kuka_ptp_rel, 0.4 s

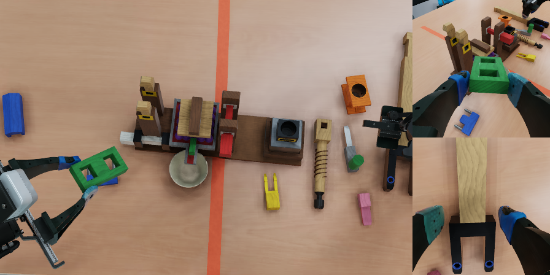R joints 26 33 -28 51 42 -6 -50, 323 -308 44, 28 -11 -95, -14 -99 7, 51. L joints 30 -69 22 92 -24 -21 -42, 204 167 192, 56 -78 -26, -82 -57 -6, 36. Camera 44 4 914, 29 1 -96, 3 -100 0

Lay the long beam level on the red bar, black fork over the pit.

R: PTP_REL {A1 0.13, A2 -0.08, A3 -0.08, A4 -0.52, A5 0.02, A6 0.24, A7 0.30}
R: GRIP(52.6)
L: GRIP(0.0)
